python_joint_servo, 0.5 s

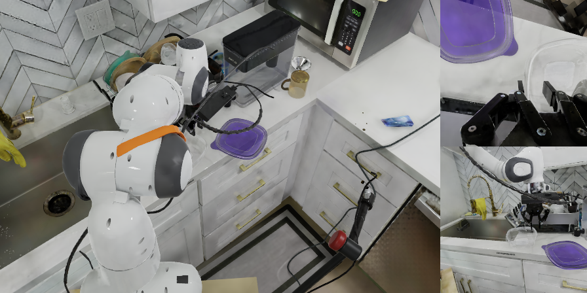R joints -1 6 -12 -117 2 124 -63, 557 -122 87, 0 1 -100, -75 66 1, 36. Camera -263 -153 1026, 62 -4 -78, -6 -100 0
arm.servo_j([-0.015, 0.103, -0.209, -2.049, 0.040, 2.165, -1.106])
arm.gripper.move(0.036)

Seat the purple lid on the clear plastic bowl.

arm.servo_j([-0.060, 0.060, -0.244, -2.021, 0.025, 2.098, -1.266])
